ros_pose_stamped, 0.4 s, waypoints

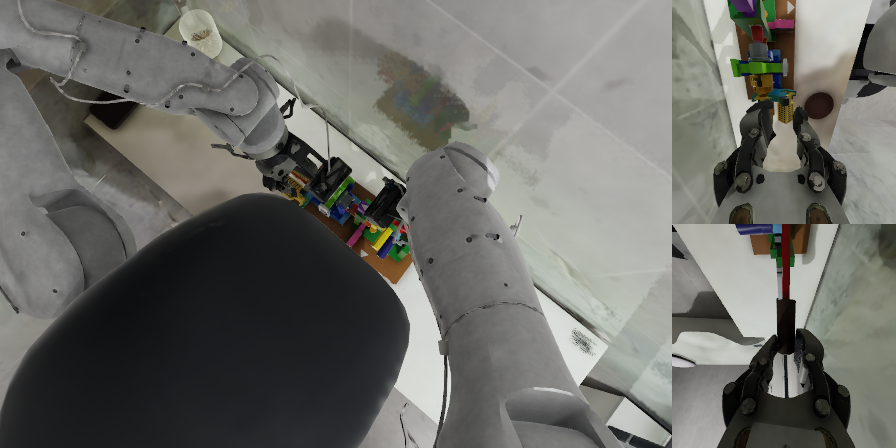R 347 -114 237, 4 -25 -97, 100 6 2, 23. L 287 163 155, 2 -34 -94, -100 -5 0, 25. Camera 156 -38 994, 14 12 -98, 65 -76 0
right_pose: {position: {x: 0.3471, y: -0.1139, z: 0.2369}, orientation: {x: 0.681, y: 0.721, z: -0.079, w: 0.101}}
right_gripper: {position: 0.0233}
left_pose: {position: {x: 0.2867, y: 0.1630, z: 0.1550}, orientation: {x: 0.714, y: -0.679, z: 0.125, w: 0.119}}
left_gripper: {position: 0.0253}

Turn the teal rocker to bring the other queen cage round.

right_pose: {position: {x: 0.3484, y: -0.1109, z: 0.2393}, orientation: {x: 0.677, y: 0.723, z: -0.081, w: 0.106}}
right_gripper: {position: 0.0127}
left_pose: {position: {x: 0.2866, y: 0.1630, z: 0.1549}, orientation: {x: 0.713, y: -0.679, z: 0.125, w: 0.119}}
left_gripper: {position: 0.0245}
